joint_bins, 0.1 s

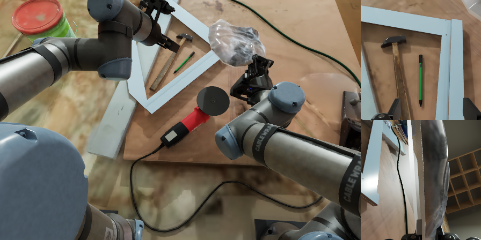R joints -52 -95 -131 -140 -55 113, 586 -212 179, 99 5 -9, 10 -34 94, 17. L joints -89 -100 -112 -30 69 29, 617 83 198, 44 -36 -82, -57 -82 4, 74. Camera 71 -3 752, 42 4 -91, 5 -100 -2

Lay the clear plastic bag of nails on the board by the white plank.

128 128 128 128 128 128 0 129 122 136 110 109 121 217
